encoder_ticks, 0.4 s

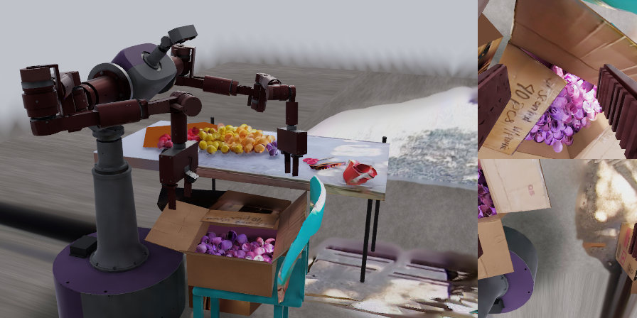R joints 54 30 -4 -110 94 94 51, 381 -410 122, -1 -3 -100, -1 -100 3, 92. L joints -38 80 -7 -71 -82 82 -103, 590 101 49, 7 -16 -98, 66 -73 17, 52. Camera 1006 -1613 738, -32 88 -34, 94 34 0
2665,2390,2005,792,3122,3114,2627,92,1612,2962,1974,1236,1115,2985,880,52

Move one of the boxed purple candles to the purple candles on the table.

2665,2393,2005,790,3122,3114,2631,92,1614,3035,1987,1178,1117,2986,781,52
